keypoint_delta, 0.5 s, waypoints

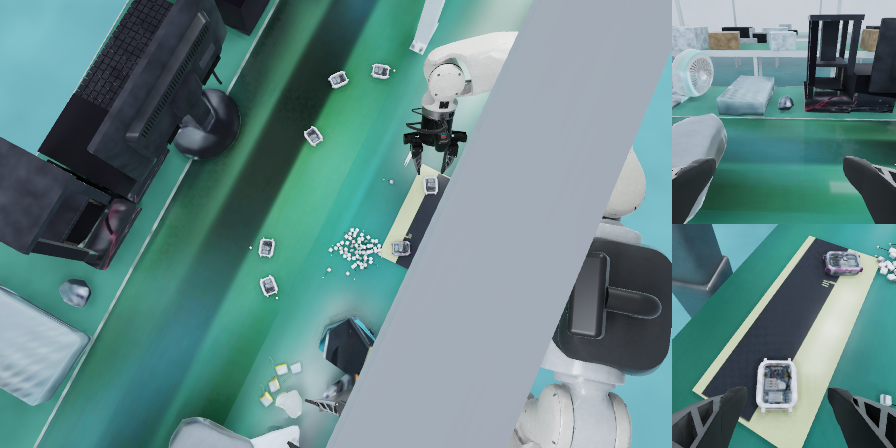R 236 1269 337, 3 77 -64, -100 0 -4, 55. L -63 1081 -231, -88 26 40, 41 0 91, 82. Camera 1336, 0 99 15, 100 0 0

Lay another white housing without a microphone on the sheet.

R399509556419496473426495549
